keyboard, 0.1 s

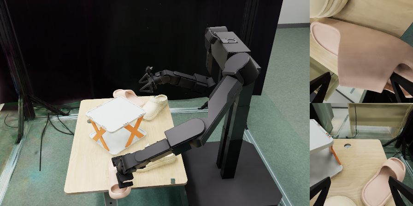R -87 937 1559, -93 37 -9, -10 -2 99, 99. L -172 1055 929, -38 86 34, 32 47 -83, 99. Camera 1122, 0 56 83, 100 0 0

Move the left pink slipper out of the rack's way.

L> r1 x1
